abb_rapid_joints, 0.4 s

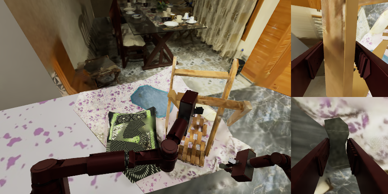R joints 137 -59 -94 -60 49 73 -70, 549 -478 28, 19 26 -95, 81 -59 0, 24. L joints 6 103 -3 -70 25 52 -1, 698 -211 472, 85 -50 -16, -19 0 -98, 39. Base. Camera 257 2 922, 71 1 -70, 0 -100 -2
T_ROB_R: MoveAbsJ [137.0,-58.8,-94.1,-60.4,49.0,73.5,-69.8], vmax, fine, tool0;
T_ROB_R: g_MoveTo 24.3;
T_ROB_L: MoveAbsJ [6.2,102.9,-2.8,-69.5,25.3,52.0,-0.7], vmax, fine, tool0;
T_ROB_L: g_MoveTo 39.1;
Set_base [0.0,0.0,0.0];

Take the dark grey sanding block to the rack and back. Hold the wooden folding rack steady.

T_ROB_R: MoveAbsJ [137.1,-59.0,-94.2,-59.7,49.0,73.1,-70.2], vmax, fine, tool0;
T_ROB_R: g_MoveTo 0.0;
T_ROB_L: g_MoveTo 28.3;
Set_base [-0.3,0.0,0.0];
